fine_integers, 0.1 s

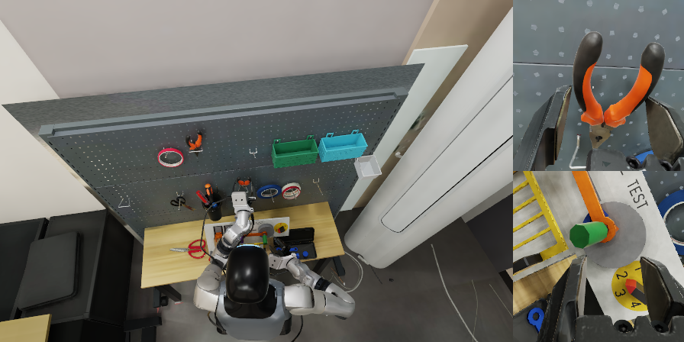R 252 -77 211, 75 56 -34, 60 -37 71, 39. L 408 50 431, 100 5 5, 5 -100 -6, 57. Camera -149 -17 1328, 57 2 -82, 4 -100 0
25177,-7718,21122,18062,16880,17282,3926,40778,5023,43059,-21098,161,-22219,5737

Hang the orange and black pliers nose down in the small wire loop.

25200,-7716,21096,18064,16887,17290,4044,40784,5036,43085,-21086,147,-22231,3990
